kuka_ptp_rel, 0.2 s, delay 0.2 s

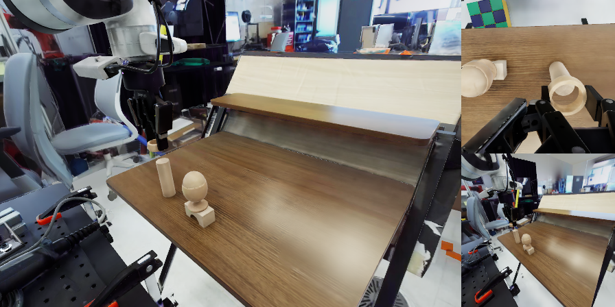R joints -2 16 11 -136 -9 150 16, 495 84 139, -3 -2 -100, -1 100 -2, 42. Camera 286 -385 334, 60 67 -43, 72 -69 -7

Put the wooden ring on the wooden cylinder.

PTP_REL {A1 0.06, A2 0.82, A3 -0.16, A4 0.07, A5 -0.18, A6 0.83, A7 0.38}
GRIP(1.4)
